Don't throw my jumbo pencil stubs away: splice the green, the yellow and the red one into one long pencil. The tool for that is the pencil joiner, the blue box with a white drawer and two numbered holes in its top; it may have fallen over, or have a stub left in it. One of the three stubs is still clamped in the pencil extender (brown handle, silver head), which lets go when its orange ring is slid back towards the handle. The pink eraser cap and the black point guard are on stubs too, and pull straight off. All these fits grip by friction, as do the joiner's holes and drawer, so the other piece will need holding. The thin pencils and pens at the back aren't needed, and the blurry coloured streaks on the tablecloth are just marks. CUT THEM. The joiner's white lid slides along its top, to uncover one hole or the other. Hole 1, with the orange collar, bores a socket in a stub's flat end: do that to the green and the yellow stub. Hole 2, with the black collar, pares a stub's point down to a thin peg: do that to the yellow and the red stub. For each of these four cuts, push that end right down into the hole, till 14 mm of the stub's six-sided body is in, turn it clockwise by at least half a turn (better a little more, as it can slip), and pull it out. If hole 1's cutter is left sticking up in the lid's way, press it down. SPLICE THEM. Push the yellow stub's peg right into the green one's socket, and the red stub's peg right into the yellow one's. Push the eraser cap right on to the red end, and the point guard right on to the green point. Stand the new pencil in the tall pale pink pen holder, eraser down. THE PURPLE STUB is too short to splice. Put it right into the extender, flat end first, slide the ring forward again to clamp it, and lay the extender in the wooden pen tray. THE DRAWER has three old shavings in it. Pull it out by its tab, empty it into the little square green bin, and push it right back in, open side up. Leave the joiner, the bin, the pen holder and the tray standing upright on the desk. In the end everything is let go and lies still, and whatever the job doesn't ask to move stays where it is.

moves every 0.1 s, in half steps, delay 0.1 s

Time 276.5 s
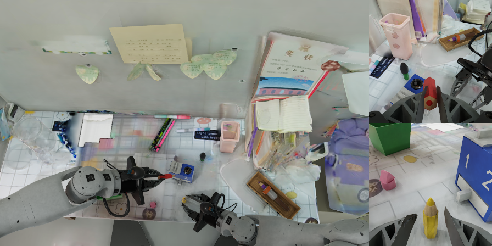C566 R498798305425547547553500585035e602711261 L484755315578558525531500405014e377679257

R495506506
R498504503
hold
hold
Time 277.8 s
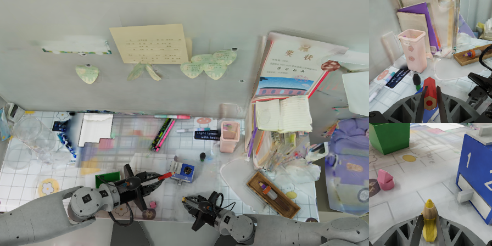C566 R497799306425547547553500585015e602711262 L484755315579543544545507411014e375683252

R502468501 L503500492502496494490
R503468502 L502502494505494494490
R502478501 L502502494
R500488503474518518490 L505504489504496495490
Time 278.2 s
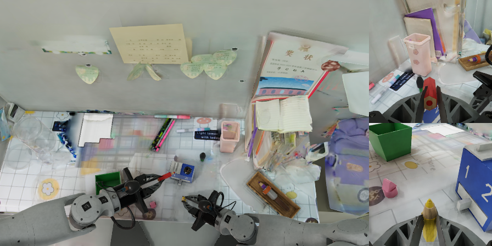C566 R497794306425547546553500585015e603709261 L484755315579538548549508413014e375684252

R502496501445534535490 L506500492507492490490
R502498501437540539490 L505506486507490487490
R502498501439540540490 L503508485508490489490
R500496500438540541490 L502512484508490489490
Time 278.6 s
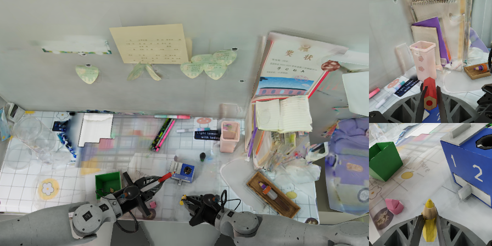C566 R497793306425547546566543562015e604709259 L484755314578528556556510418014e376686255

R503500502437540539490 L505512484507490487490
R503498502437540539490 L505514484507488487490
R503498500437540539490 L506512482507490487490
R505488506466520527490 L506510482503494490490
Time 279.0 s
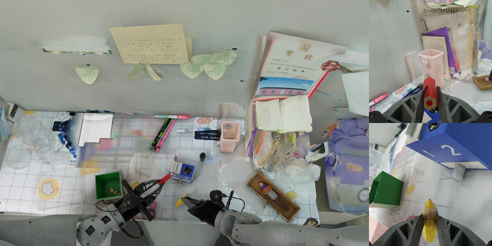C566 R497793306425547546558581512015e605711256 L484756313574517565564510424014e378690261

R503478512491502516490 L504508488502496494490
R508478520499498512490 L505504494504496495490
R506474522499498512490 L505502494504496495490
R509476521500498510490 L505502494502498494490
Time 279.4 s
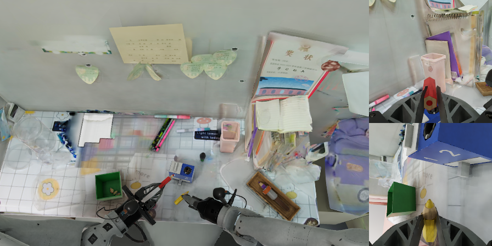C566 R496789307420542544547588501015e605710255 L484757311572512569568509427014e380694264

R508484516501498506490 L504502495
R508486516500498507490 L504504495502498497490
R505478516500496510490 L504502495501496496490
R509476521500496510490 L506504492499498494490
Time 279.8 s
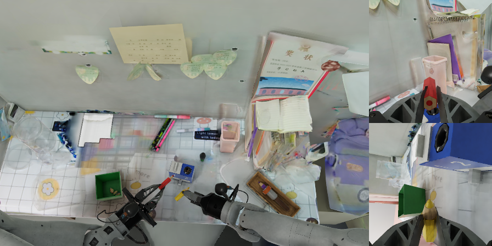C566 R497785310416536541540591502015e606709255 L484757310570509570570508429014e381696266

R508474520499496512490 L506502492502498494490
R509476521499498512490 L504504491502496494490
R507486515501500506490 L505504494
R507486515501498506490 L505504494501500496490
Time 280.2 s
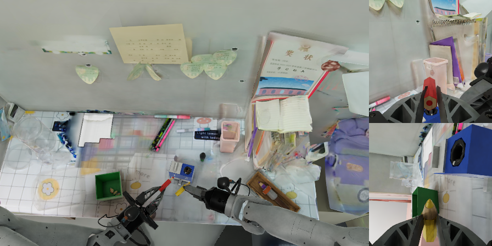C566 R497780313413530539533594502015e606708255 L484758308569506572572506431014e382699267

R507478515500496510490 L505502494502498494490
R508474520499496512490 L504504491501496496490
R506474519499496512490 L505504489501498496490
R505476521500496510490 L504504491501498496490
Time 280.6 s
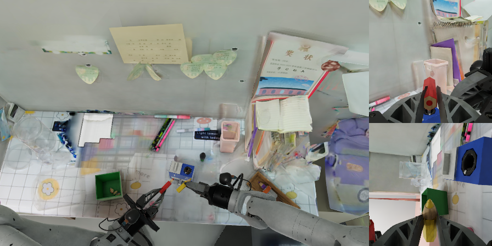C566 R498775315410523536526597501015e606707256 L484759307567503574574504433014e384702268

R504476518500496510490 L507504497
R504476518499496512490 L509502501
R503478517499496512490 L509498504500500497490e502510497
R503480517500496507490 L506500505e501510496
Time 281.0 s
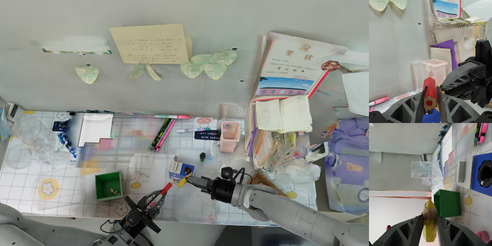C566 R499771318407516532517598501015e605707257 L485759307567501574574503433014e385704268

R504482515500496507490 L505502504
R504480515500498507490 L504502505
R502488511501498506490 L505500504
R501488508501498506490 L505498504
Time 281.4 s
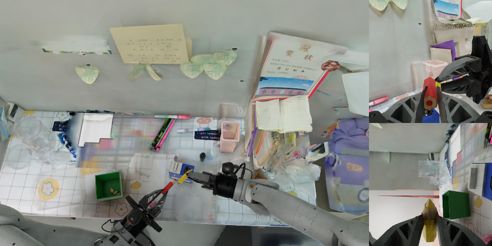C566 R499767321405511530512599501015e605708259 L486759307567501575575502433014e385705268

R501488508499498504490 L506498505
R503486510499498504490 L506498505
R503488510501498506490 L506498505
R501490508499498504490 L505498506
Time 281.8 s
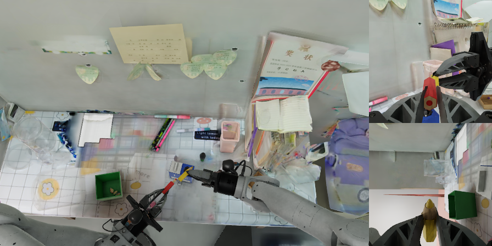C566 R499765322404508528508600500015e604708260 L486760307567501575575501433014e385706268

R500492507499498504490 L505498506
R501490508 L506498505
R503492507500498503490 L505498504
R503490507 L504498505
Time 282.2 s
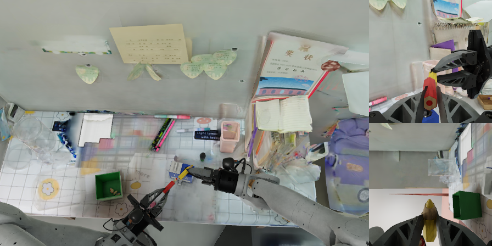C566 R499763323404505527505600500015e604708261 L487760308567501574574501433014e386706269

R501490508500498503490 L504498505
R501490508499498504490 L505498506
R501492508499498504490 L505498506
R503492507 L505498506
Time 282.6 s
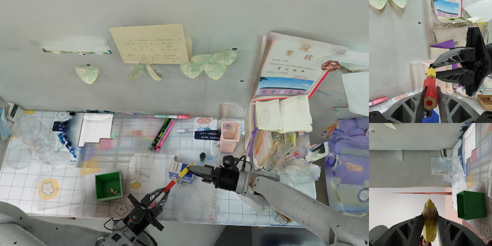C566 R500762324403503525503600499015e603708262 L487760308567501574574501433014e386706269

R503490507500498503490 L504496505
R501490506501498506490 L504496505
R501496506 L505498504
L503498502
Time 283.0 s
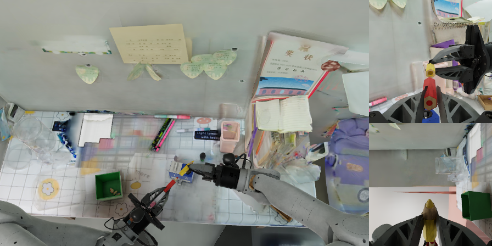C566 R500760325403500524500600499015e603708262 L488760309567501574574502433014e386706270

L503498502e497504493
hold
hold
hold
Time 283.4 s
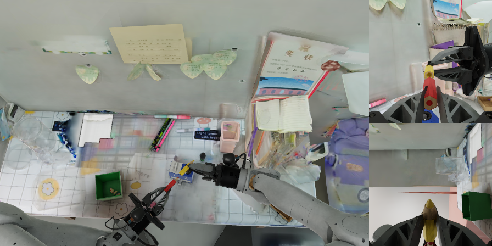C566 R500760326403500524500600500015e603709263 L488759309567501574574502433014e386706269

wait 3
R496500495
R494500491
R493500490
R496502492
